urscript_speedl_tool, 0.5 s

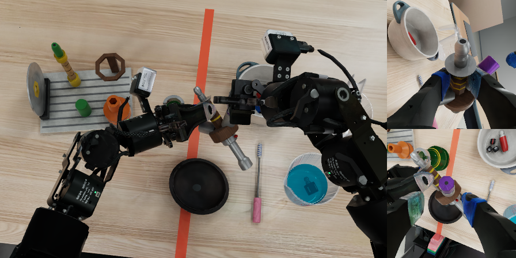R 79 679 263, -35 87 34, 93 35 7, 40. L 27 744 278, 89 21 40, 35 -89 -29, 19. Camera 897, 0 95 31, 100 0 0

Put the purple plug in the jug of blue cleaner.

speedl(in_tool([-0.005, 0.003, 0.060, -0.06, -0.08, 0.01]), a=5) # right
rq_move(153) # right
speedl(in_tool([0.000, 0.000, 0.000, 0.00, 0.00, 0.00]), a=5) # left
rq_move(245) # left
